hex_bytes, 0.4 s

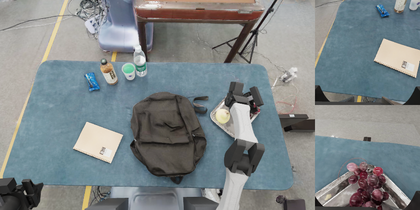R 481 864 335, 84 54 9, 11 -1 -99, 53. L -424 641 -38, -10 69 72, 99 7 8, 50. Camera 878, 0 92 38, 100 0 0

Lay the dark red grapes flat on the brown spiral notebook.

94C82F71C7EF7F57E251D80080080080080080052E
